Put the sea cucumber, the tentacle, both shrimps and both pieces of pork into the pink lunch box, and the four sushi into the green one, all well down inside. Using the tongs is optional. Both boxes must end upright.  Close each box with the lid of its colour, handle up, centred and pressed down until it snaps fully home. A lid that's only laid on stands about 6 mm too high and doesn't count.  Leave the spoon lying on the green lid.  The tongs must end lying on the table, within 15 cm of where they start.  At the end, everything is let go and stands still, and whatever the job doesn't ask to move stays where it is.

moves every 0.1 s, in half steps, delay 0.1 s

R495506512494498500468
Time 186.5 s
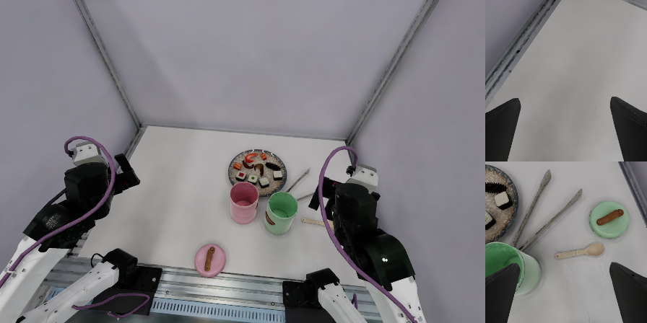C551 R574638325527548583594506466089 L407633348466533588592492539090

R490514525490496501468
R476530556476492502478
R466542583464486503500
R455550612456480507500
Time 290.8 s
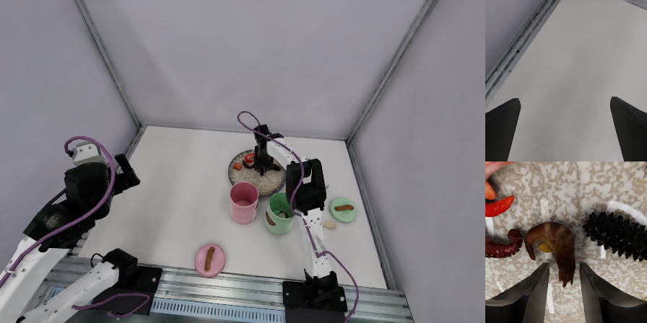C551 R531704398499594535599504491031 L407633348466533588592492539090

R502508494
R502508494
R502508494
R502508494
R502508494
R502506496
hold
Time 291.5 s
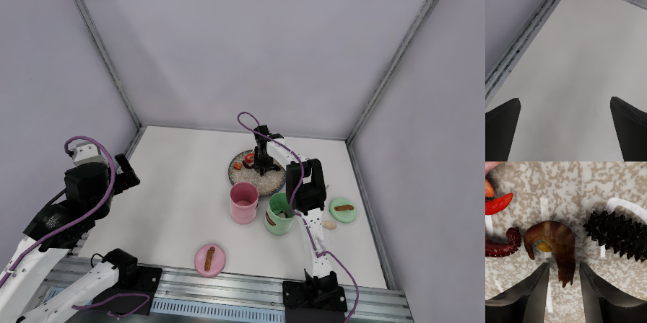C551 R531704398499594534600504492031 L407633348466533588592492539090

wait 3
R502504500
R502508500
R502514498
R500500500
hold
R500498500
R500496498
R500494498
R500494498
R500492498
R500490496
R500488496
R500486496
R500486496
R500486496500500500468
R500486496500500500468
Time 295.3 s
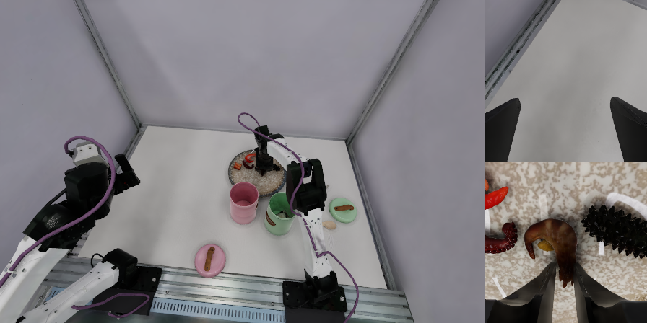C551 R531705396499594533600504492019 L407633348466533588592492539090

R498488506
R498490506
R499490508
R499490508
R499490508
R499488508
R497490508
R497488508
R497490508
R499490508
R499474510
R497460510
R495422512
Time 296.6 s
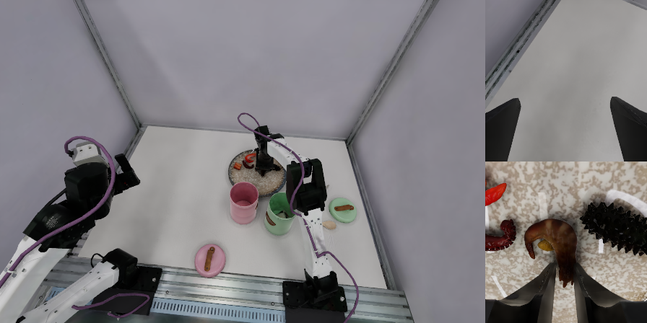C551 R532704395499595532600503492019 L407633348466533588592492539090

R493388519506500502490
R483356493506492502490
R479346458504484500490
R469362408496472498490
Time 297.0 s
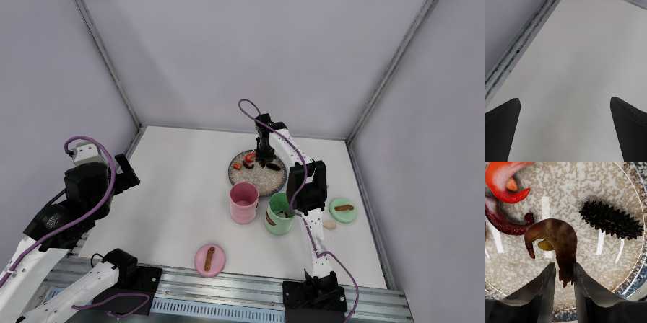C551 R531688398498593535600505493019 L407633348466533588592492539090

R453362381496460498490
R438368370502452500490
R437386360502446500490
R438420350500440500490
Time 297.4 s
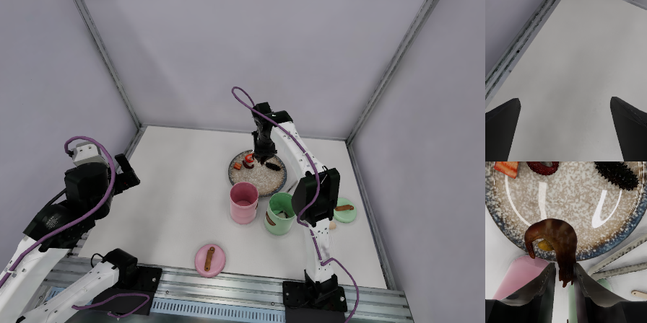C551 R525665382492593536599504510019 L407633348466533588592492539090

R438444348498436498490
R436482350496432498490
R435506359498430498490
R446538398498444498490
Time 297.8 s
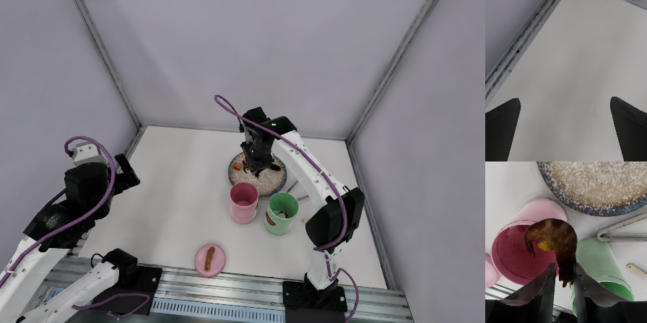C551 R518654359482593531592504540019 L407633348466533588592492539090

R455556441502458500490
R465564489504476504490
R471570510506488506490
R471564518504492506490
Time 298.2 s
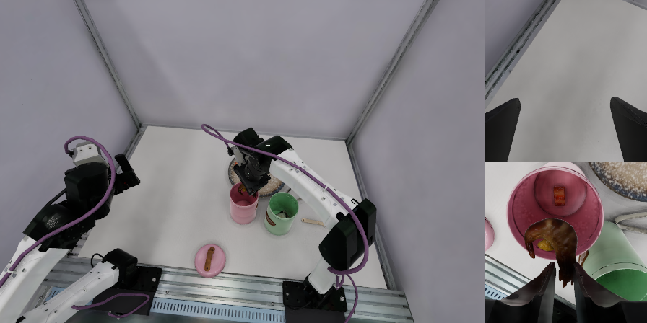C551 R515662346480595523582503557019 L407633348466533588592492539090

R471560520504496504490
R471556518502496502490
R473564516498496500490
R475564512496496498490
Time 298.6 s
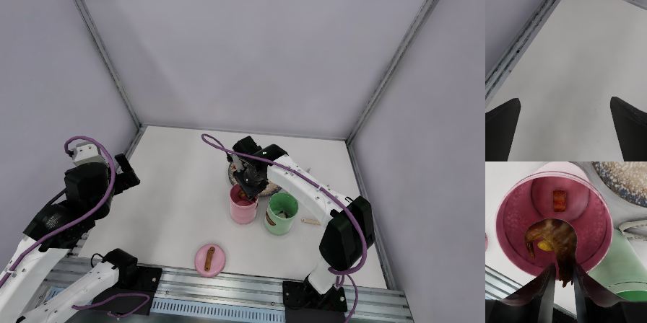C551 R514668346480595523582503558018 L407633348466533588592492539090

R477564510494496496490
R480560506494496494490
R482556503492496495490
R484542501494496496490
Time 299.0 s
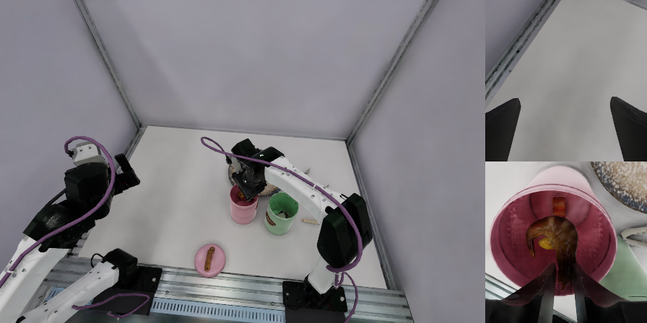C551 R513672347480595523582503558018 L407633348466533588592492539090

R482526503
R482524503
R484524503
R484524503
R482524503
R482524503
R484524503
R484524503
R482524503
R482524503
R484524503
R484524503
R482524503
R484524503
R484524503
R482524503
R482524503
R482524503
R484524503
R484524503
R484522503
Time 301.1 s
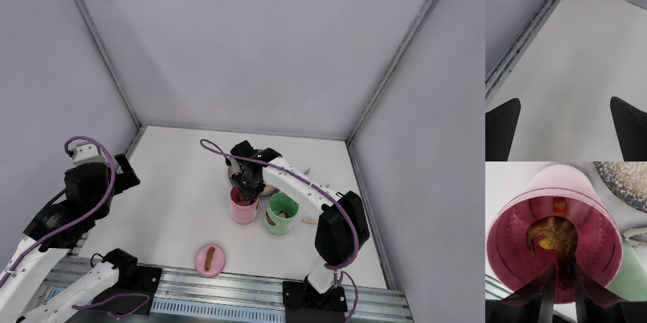C551 R513675347481596521582503558018 L407633348466533588592492539090

R486520503
R486518503
R486518505
R488522505
R486528505
R488532505
R488530505
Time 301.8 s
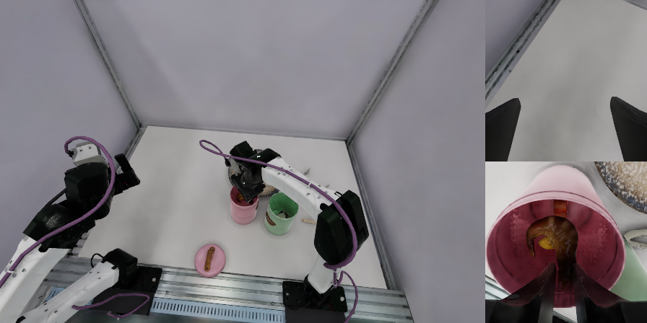C551 R513676347481596521581503558018 L407633348466533588592492539090

R488524505
R487520507
R489518507
R488518505
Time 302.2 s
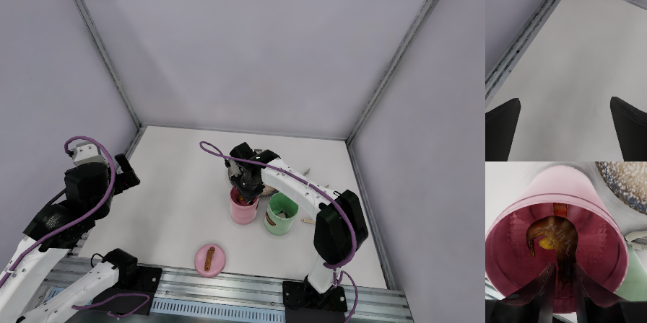C551 R513677347481596520581503558018 L407633348466533588592492539090

R488518505
R488518505
R488518505
R488518505
R488518505
R490516503
R492510503
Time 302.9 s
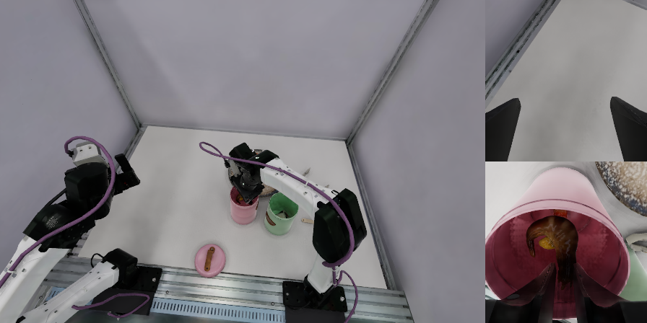C551 R512678348482596520581503558018 L407633348466533588592492539090

R492510501
R492510501
R492510501
R494510500
R492510501
R492510501
R492510501
R492510501
R492510501
R494510500
R496508500
hold
